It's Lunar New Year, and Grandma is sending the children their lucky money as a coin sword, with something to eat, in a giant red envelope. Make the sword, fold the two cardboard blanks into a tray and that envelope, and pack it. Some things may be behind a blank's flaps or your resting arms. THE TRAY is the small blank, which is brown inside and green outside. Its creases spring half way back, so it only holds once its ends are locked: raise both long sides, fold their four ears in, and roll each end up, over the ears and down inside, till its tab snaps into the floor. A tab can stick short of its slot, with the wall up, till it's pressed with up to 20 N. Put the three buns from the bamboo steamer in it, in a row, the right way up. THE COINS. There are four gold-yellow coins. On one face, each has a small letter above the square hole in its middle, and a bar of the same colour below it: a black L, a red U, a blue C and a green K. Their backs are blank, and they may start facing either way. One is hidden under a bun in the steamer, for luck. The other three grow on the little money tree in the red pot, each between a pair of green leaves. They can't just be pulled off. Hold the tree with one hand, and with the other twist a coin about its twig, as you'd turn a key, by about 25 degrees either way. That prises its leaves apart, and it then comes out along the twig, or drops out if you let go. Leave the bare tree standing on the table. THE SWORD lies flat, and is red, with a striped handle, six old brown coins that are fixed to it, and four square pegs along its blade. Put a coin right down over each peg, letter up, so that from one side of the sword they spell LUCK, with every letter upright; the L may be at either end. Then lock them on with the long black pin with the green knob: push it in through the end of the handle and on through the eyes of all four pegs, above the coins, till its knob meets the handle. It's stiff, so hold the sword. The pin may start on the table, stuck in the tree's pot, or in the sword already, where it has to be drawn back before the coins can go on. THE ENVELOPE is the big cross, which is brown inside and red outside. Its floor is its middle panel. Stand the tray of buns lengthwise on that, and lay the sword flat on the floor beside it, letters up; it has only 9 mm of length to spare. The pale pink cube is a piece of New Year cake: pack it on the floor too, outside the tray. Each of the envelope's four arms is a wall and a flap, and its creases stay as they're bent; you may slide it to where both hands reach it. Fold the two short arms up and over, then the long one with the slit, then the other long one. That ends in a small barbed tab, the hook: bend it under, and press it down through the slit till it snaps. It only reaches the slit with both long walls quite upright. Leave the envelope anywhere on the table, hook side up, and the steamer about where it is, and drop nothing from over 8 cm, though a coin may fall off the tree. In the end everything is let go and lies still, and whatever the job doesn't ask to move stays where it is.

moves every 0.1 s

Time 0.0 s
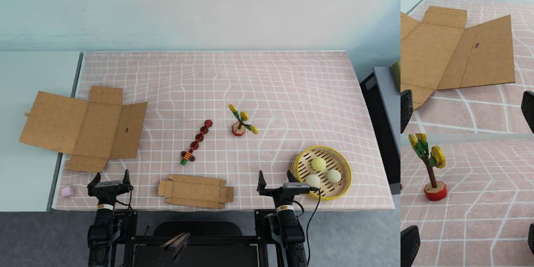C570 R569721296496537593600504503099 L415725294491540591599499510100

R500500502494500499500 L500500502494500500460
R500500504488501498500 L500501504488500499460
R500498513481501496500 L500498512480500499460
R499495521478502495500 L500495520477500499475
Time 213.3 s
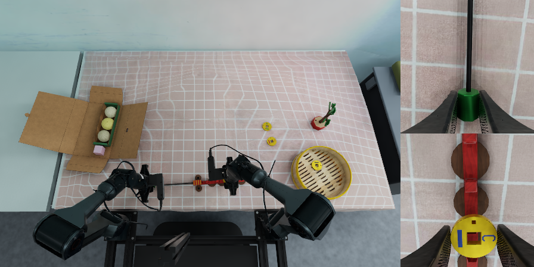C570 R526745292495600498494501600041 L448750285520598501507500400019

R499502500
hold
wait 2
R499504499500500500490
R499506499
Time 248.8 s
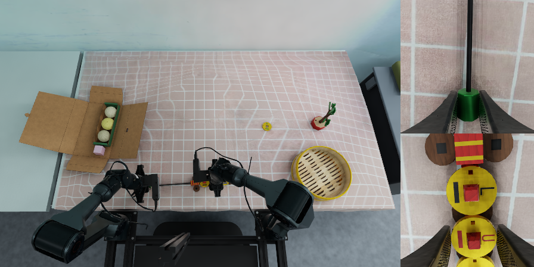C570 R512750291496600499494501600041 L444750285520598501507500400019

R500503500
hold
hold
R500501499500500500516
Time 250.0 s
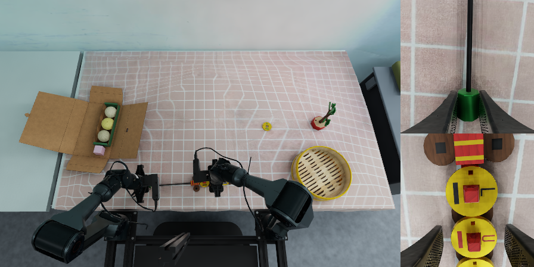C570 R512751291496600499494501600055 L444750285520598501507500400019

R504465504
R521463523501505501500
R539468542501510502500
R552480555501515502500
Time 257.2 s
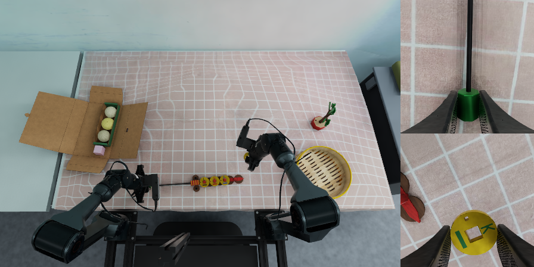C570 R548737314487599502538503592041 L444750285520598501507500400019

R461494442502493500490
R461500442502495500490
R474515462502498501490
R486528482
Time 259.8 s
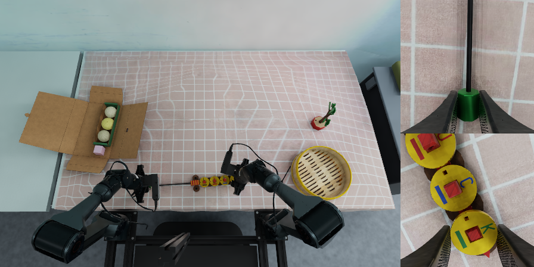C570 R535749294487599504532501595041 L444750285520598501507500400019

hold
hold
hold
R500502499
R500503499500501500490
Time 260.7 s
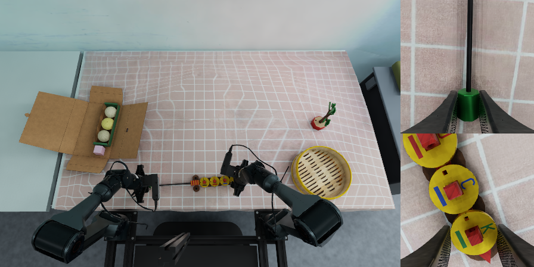C570 R535751293488599504532500595041 L444750285520598501507500400019

R499504498
R499502499
L504499501
L507499501
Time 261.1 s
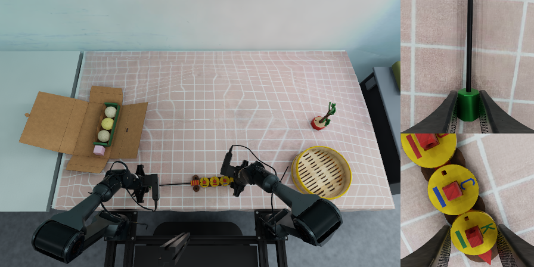C570 R535751293488599504533500594041 L444750285520598501507500400019

L509498501
L511498502
L512498503
L513497504
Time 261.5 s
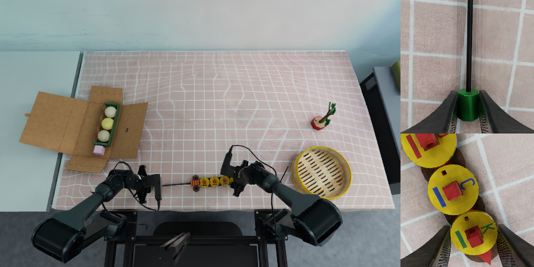C570 R535751293488599504533500594041 L446750284520598501508499400019

L516498504
L519498504
L521499504
L521499504
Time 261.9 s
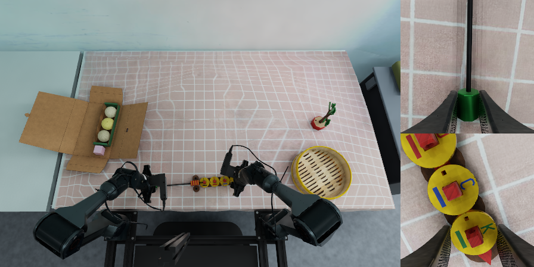C570 R535751293488599504533500594041 L451750284520598500508498400019

L522499504
L522499504
L522499505
L522499505
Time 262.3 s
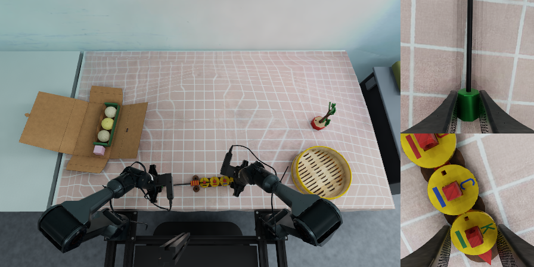C570 R535751293488599504533500594041 L457750285519598500509498400019

L516499504
L515499504
L515499504
L516499504
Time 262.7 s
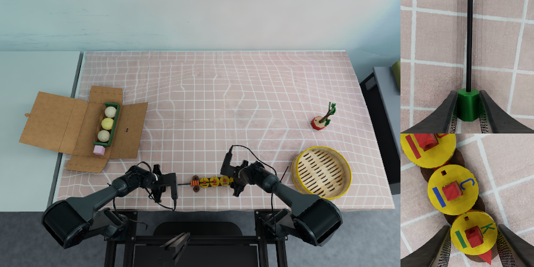C570 R535751293488599504533500594041 L460750285519598500509498400019

L512499504
L512499504
L513499504
L514499505
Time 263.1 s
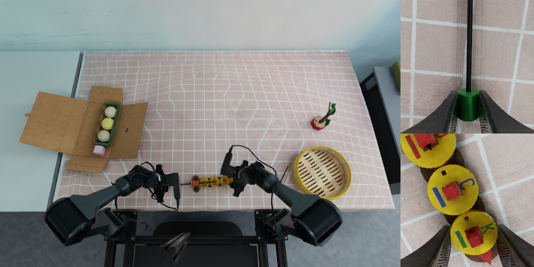C570 R535751293488599504533500594041 L463750285519598500509498400019

L514499505
L511499504
L509499504
L507499504
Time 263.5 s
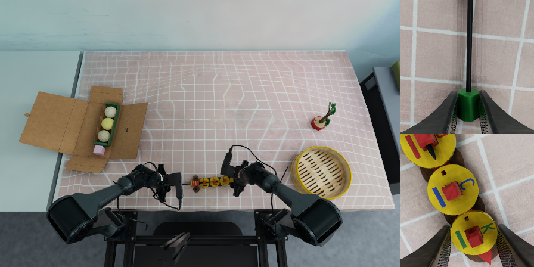C570 R535751293488599504533500594041 L464750285519598500509498400019

L507499504
L506499504
L506499503
L506499503
L506499504
L506499504
L506499503
L506499504
L506499504
L506499504
L506499504
L506499504
L505499503
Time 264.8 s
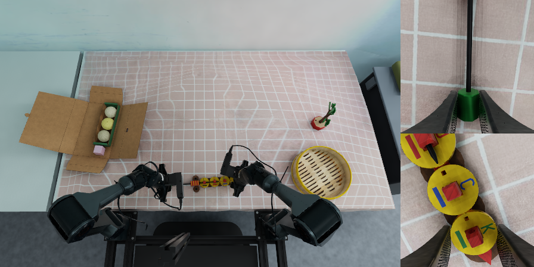C570 R535751293488599504533500594041 L465750286519598500508498400019

L503499502
L502498502
L502498501
L502499501
L502499501
L502499501
L502499501
L502499501
L501499501
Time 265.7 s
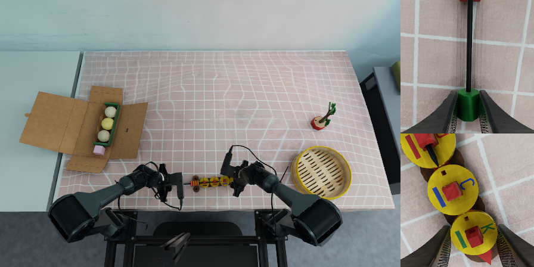C570 R535751293488599504533500594041 L466750286519598500508499400019

L501498501
L501499501
R500500500 L506499502
R499499500 L511499502
L515499502
L516500502
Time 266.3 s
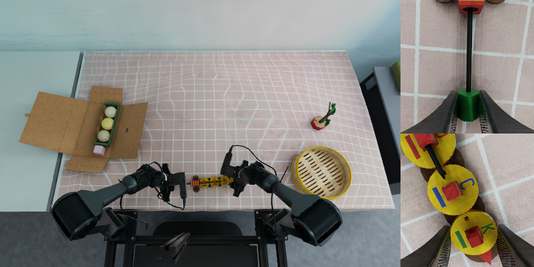C570 R535751293488599504533500594041 L468750286519598500508499400019

L516500502
L517499502
L518499503
L519500502
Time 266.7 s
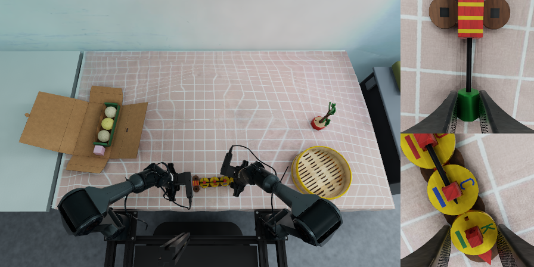C570 R535751292488599504533501594041 L474750286519598500508499400019

L519500502
L518499502
L517499502
L514500501
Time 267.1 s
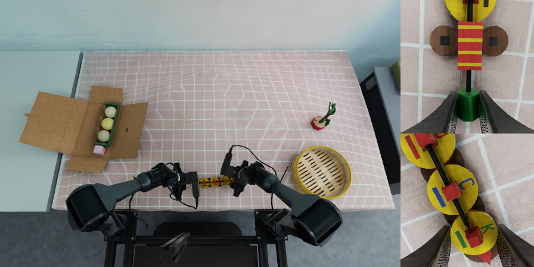C570 R535751292488599504533501594041 L480750287519598501507500400019

L512500501
L508500500
L507500500
L508500501
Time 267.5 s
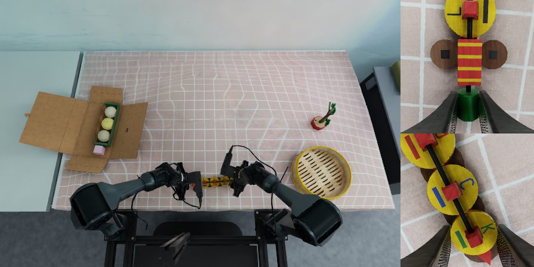C570 R535751292488599504534501594041 L483750287519598501507500400019

L509500501
L509500500
L506500500
L503500500
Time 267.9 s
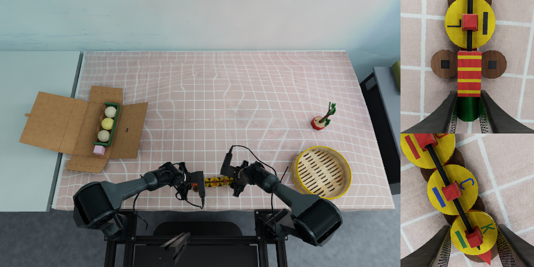C570 R535751292488599504534501594041 L485750288519598501507500400019

L502500500
L503500500
L502500500
L502500500
L502500500
L502500500
L503500500
L502500500
L502500500
R500500500500500500517
R500500500500500500517 L501500500
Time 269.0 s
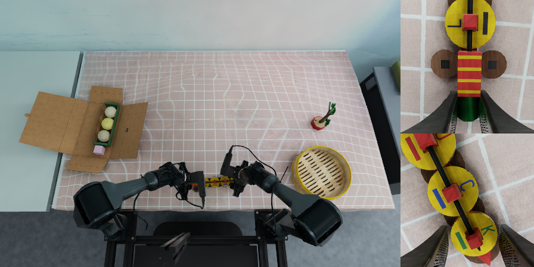C570 R534751292488599504533501594051 L486750288519598501506500400019

R500500500500500500511 L500500500
L497500501
R502496500 L497500501
R502492500 L497500501
R503478500500507500500 L497500501
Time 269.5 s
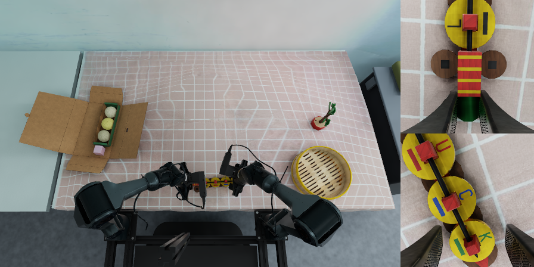C570 R533750293487599505534500594056 L486750287519598501506500400019

R505465500500512501500 L497500501
R522462514502524502500 L497500500
R539465528503534502500 L497500500
R549475538504541502500 L498500500
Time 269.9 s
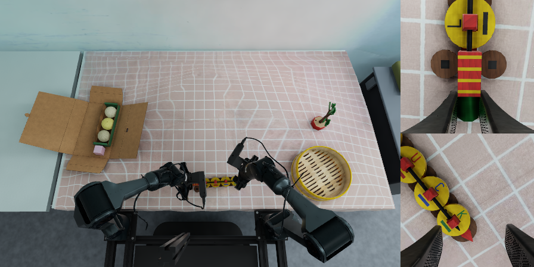C570 R540738299486598511559500580056 L486750287519598501506500400019

R551481541505543503500 L498500500
R552485540505544503500 L498500499
R552486541506544503500 L498500499
R554486545506544503483 L497489501500499499490
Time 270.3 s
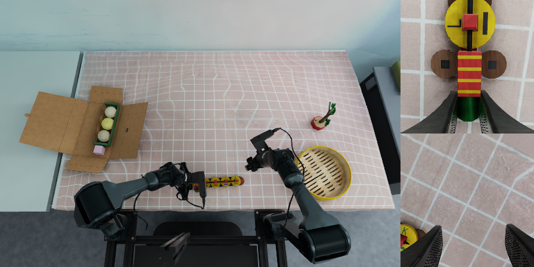C570 R555734311489597522588499547056 L486750287519598501506500400019

R556487547506543503483 L497478503
R550489541504534503492 L497470503500499498490
R544491534503526502500 L498465505
R527495520501514500500 L498464505501500498490
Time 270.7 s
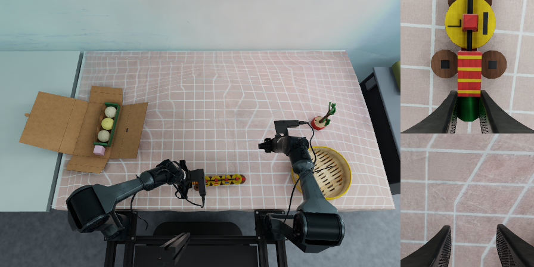C570 R572729326497595530600502505040 L486742288521598501506500400019

R514498508500507500500 L497464505501500498490
R507501501 L496464505
R506501499 L496464505500499498490
R505501499 L496475504
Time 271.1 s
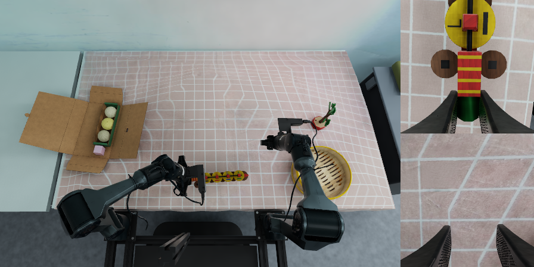C570 R574729328498595531600502501040 L487733290523597501506500400019

R504501499 L496485502
R504501499 L496493501
R504501499 L497495500
R504501499 L497494501
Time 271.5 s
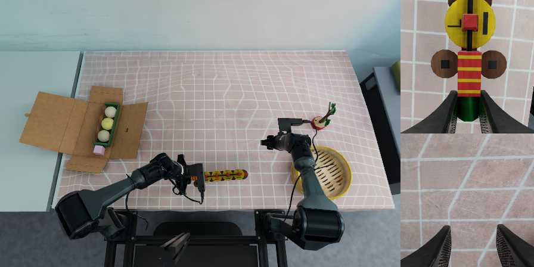C570 R574729328498595531600502501040 L486731290523597501507500400019

R504501499 L498494501
R504501499 L498494500
R503501499 L498494501
R502500499 L498495501
L498495500
L498494501
L498494501
L498495500
L498495500
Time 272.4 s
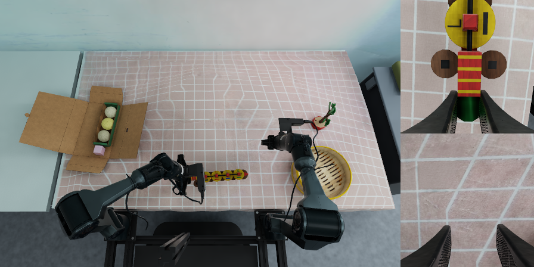C570 R574729328498595531600502500040 L486731290523597501507500400019

L498494501
L498495501
L498495501
L498494500
L498494500
L498495501
L498495501
L498494500
L498495500
L498495501
L498495501
L488492507500497500490
L477489513500495500490
L463486521500490500490
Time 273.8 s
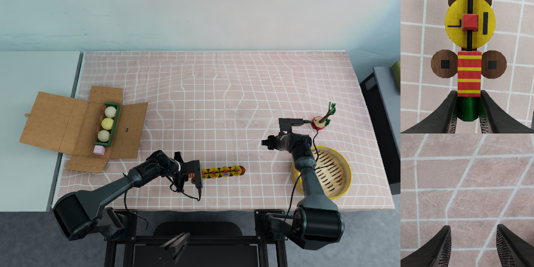C570 R574729327498595530600502500040 L482729294523597503510500401019

L453485525500487500490
L447486525499483501490
L445487524498481501490
L444489521498479500490
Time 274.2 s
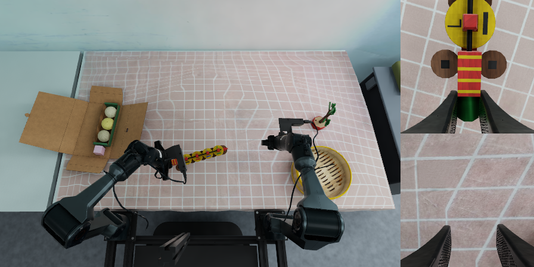C570 R574729327498595530600502500040 L466724304522597508529501404019

L443491519498478500490
L443493516498477500490
L442495514498476500490
L442497512498474499490
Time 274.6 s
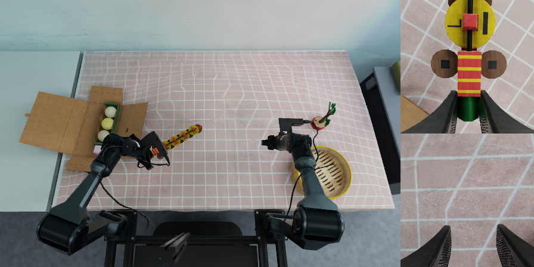C570 R574729327498595530600502500040 L446723312519597513554501416019

L442498511498474499490
L442498511498474499490
L443498510499474499490
L443499510499474499490
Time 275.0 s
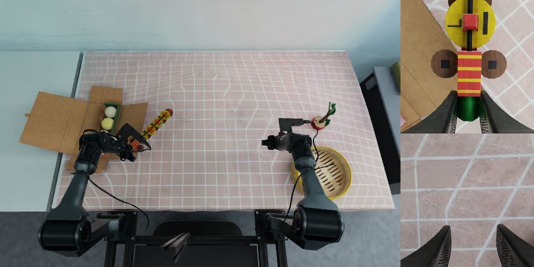C570 R574729327498595530600502500040 L426722317514597518577501436019

L443499511499474499490
L442500510499475499490
L442501509499475499490
L441502507499476499490
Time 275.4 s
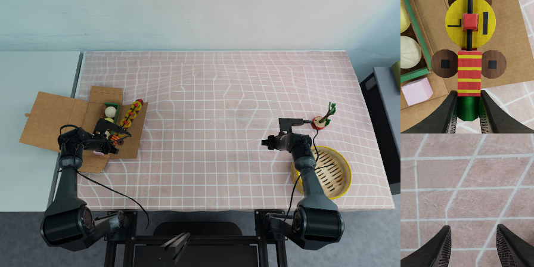C570 R574729327498595530600502500040 L407723320508598520591500459019

L441502506500477499490
L440502505500479499490
L440502506501481500490
L440504506501485500490
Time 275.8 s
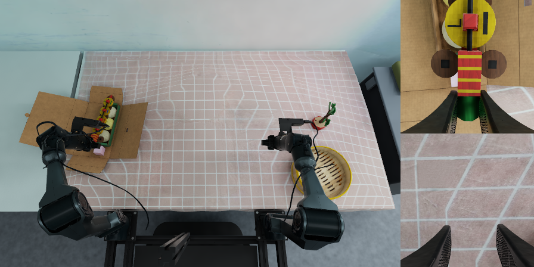C570 R574729327498595530600502500040 L387725322504598520598500481019

L440506506501488500490
L446517505501493500490
L452526504501497500490
L468532503
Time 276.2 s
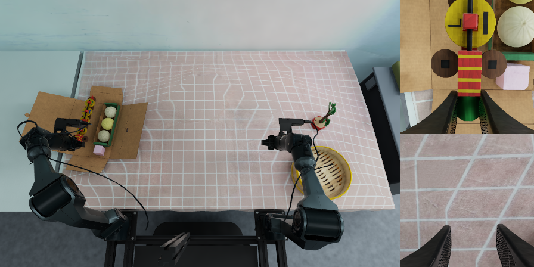C570 R574729327498595530600502500040 L370732323503598520599500489019

L480533503
L491521502
L497510500
L499503499
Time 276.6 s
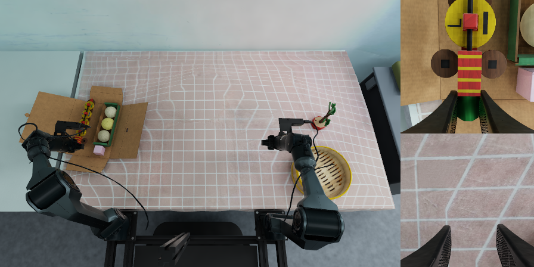C570 R574729327498595530600502500040 L366738324502598520599500488019

hold
hold
L501505498
L502510497
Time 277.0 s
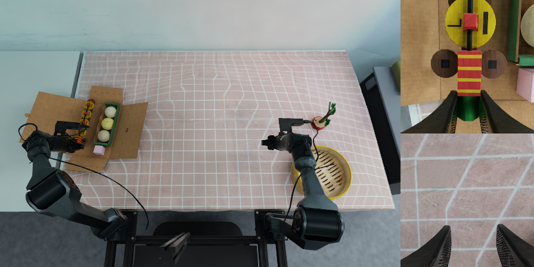C570 R574729327498595530600502500040 L366739324502598521599500488019

L502514496
L502515496
L502515496
L502514497499499500490
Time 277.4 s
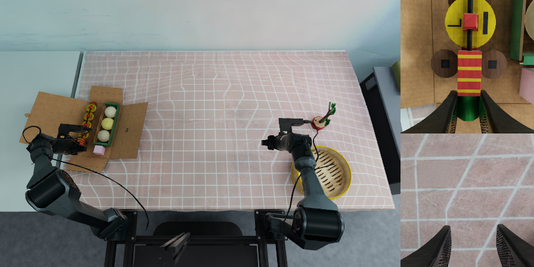C570 R574729327498595530600502500040 L367744323502598521599500488019

L501510497
L501509498
L501509499
L502509499
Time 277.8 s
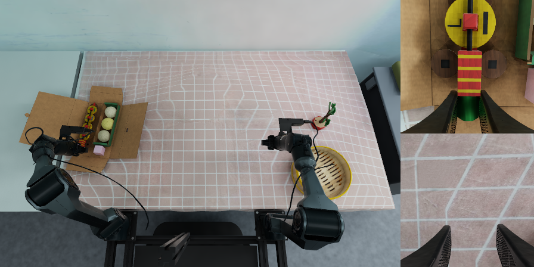C570 R574729327498595530600502500040 L367747322502598520599501489019

L502509499499500499490
L502509499
L502508499
L502506500
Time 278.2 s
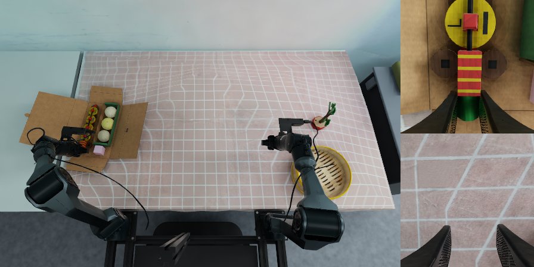C570 R574729327498595530600502500040 L367749322502598519599500489019

L502503500
L502501499
L502502499
L502502499
L502502499
L503501499
L503501499
L502501499
L502501499
L502501499
L502501499
L502502499
L502502499
L502501499
L502501499
L502501499
L502502499
L502501499
L502501499
L502501499
L502501499
L502501499
L502501499
L501501499
L501501499
L501501499
L502501499
L503500499
L503500499499500500522
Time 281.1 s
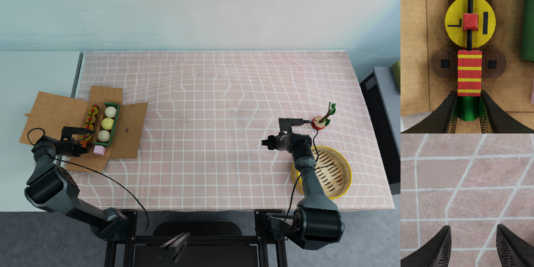C570 R574729327498595530600502500040 L367750322502598520599500489022

L503500499499500500522
L503500499499500500515
hold
hold
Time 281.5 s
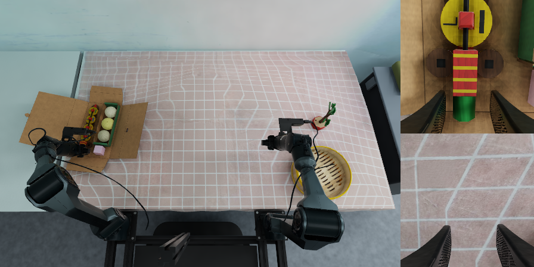C570 R574729327498595530600502500040 L368750322502598519599500490040

hold
hold
hold
hold
L499494499
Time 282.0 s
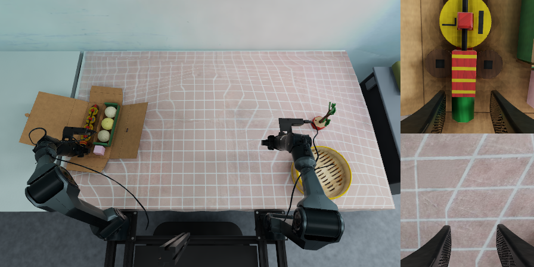C570 R574729327498595530600502500040 L368750322502598519599500490040

L499489499
L500478500501494499500
L500469500502488498500
L500466498504474497500
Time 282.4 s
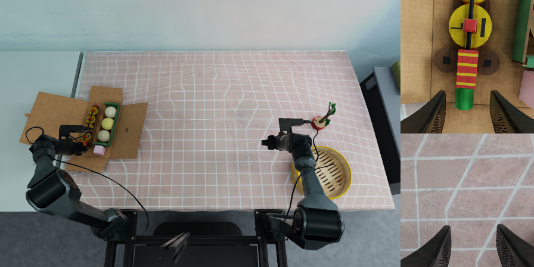C570 R574729327498595530600502500040 L368745322501598520600500495040

L500467494506463497500
L501475488507455496500
L504483482507453495500
L504491478507452495500
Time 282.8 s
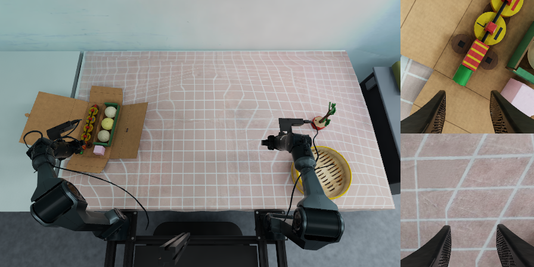C570 R574729327498595530600502500040 L370735318493596526589494546040

L502494478508452496500
L501496478509452497500
L501498478509452498500
L502500476509452498500
